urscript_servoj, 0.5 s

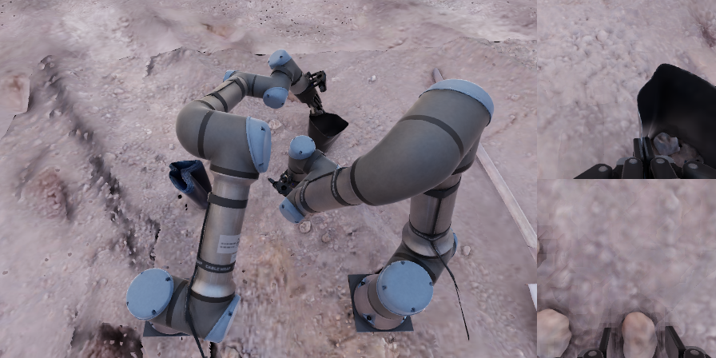R joints -43 -111 -132 -27 90 -92, 392 -85 29, 0 0 -100, 67 74 0, 48. L joints -107 -143 -62 -58 54 75, 706 -209 137, -6 -59 -81, -100 8 2, 5. Camera -143 7 1046, 52 1 -86, -2 -100 -2
servoj([-0.7568, -1.9301, -2.3068, -0.4723, 1.5676, -1.5987]) # right
rq_move(114) # right
servoj([-1.8599, -2.4948, -1.0775, -1.0052, 0.9491, 1.3079]) # left
rq_move(242) # left

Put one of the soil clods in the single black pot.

servoj([-0.7584, -1.9274, -2.3041, -0.4778, 1.5678, -1.6010]) # right
rq_move(230) # right
rq_move(255) # left
